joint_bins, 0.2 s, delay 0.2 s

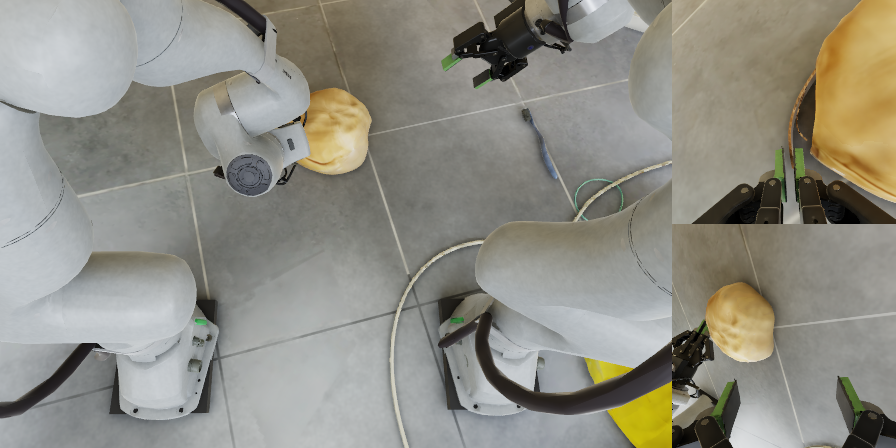R joints -29 1 21 -137 42 124 -36, 470 -254 182, 0 57 -82, -1 -82 -57, 87. L joints 1 15 -26 -151 138 148 -129, 425 128 39, 68 0 -73, -33 -89 -31, 10. Camera -118 23 920, 35 -4 -94, -1 -100 4

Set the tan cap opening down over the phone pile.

128 128 128 128 128 128 128 254 129 98 126 119 108 149 142 147
